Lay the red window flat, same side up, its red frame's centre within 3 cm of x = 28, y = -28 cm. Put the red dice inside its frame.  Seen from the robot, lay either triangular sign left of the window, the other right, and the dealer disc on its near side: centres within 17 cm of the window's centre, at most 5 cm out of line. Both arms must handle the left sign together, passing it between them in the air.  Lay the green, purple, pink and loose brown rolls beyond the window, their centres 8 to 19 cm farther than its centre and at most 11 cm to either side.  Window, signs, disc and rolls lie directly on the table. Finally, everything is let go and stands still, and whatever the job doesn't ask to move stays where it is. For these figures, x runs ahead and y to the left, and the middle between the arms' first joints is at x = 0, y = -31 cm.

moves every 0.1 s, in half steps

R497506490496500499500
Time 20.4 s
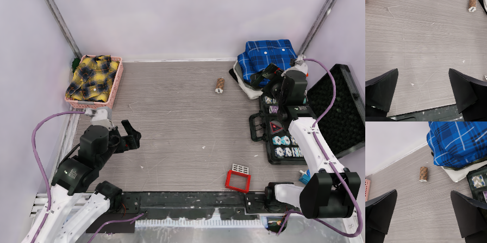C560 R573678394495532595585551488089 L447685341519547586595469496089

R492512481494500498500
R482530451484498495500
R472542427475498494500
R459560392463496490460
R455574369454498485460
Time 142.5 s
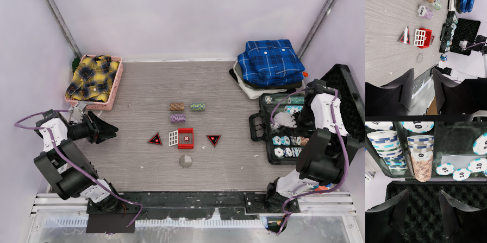C560 R622713353517598498504501600049 L430702353571546553544412518033

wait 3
R498504499
R497508498
R495518496
R495528496
R498538496
R500542500
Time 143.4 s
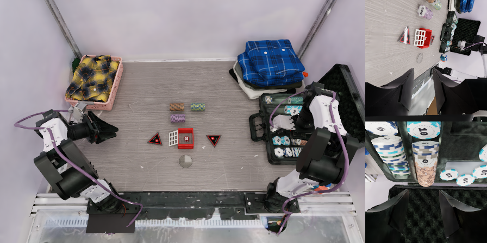C560 R621716352516599496504504600049 L430702353571546553544412518033

R502544504
R501546508
R503544510
R503542510
R504536508
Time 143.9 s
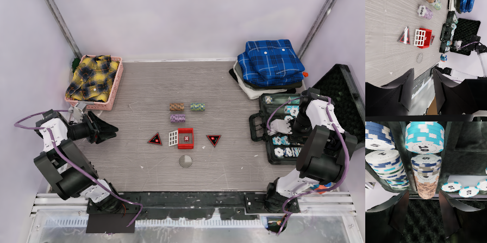C560 R621723352517599496504503600049 L430702353571546553544412518033

R502530507
R502522507
R501516506
R501512506
R500512503
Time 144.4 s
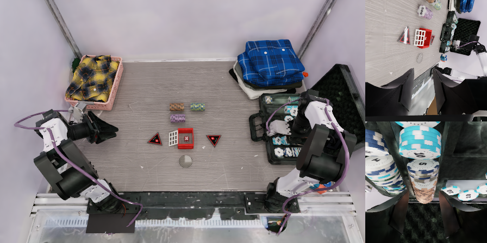C560 R621726352517598497504502600049 L430702353571546553544412518033

R500512500
R500510500
R500504500
hold
hold
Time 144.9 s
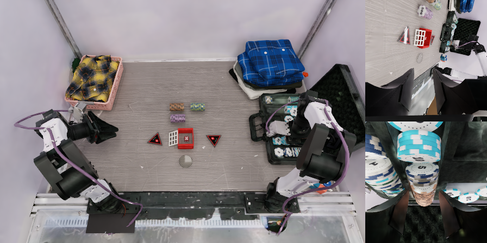C560 R621727353517598498504502600049 L430702353571546553544412518033

hold
hold
R498500499500500500478
R500500497500500500478
R500500500500500500484
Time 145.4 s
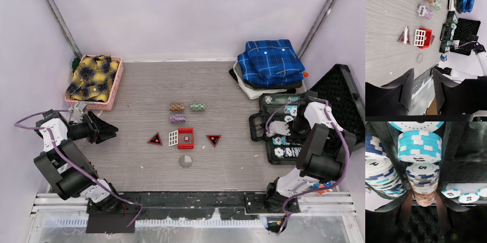C560 R621727352517598497504502600037 L430702353571546553544412518033

R500500500500500500490
R500500500500500500490
R500500500500500500490
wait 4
R500490500
R500478500
R500452500
R500426500
R502398504
R502380507505500496490
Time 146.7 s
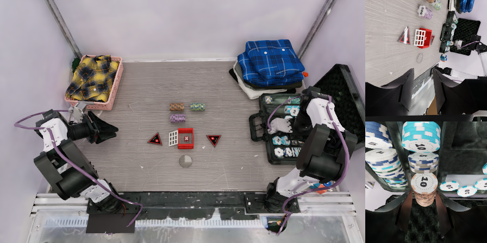C560 R621721353516599496504503600037 L430702353571546553544412518033

R502382501
R498390493
R496410489
R493426490
R472446497504500498490
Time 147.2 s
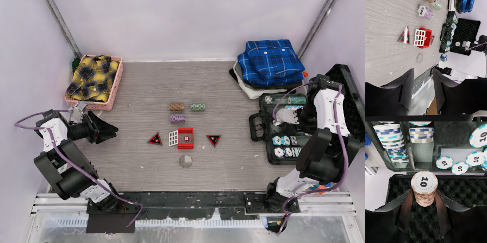C560 R621707353516599496504503600037 L430702353571546553544412518033

R452458507508500499490
R417464521514500498490
R396466529518502496490
R365470537522504497490
R350476537524508498490
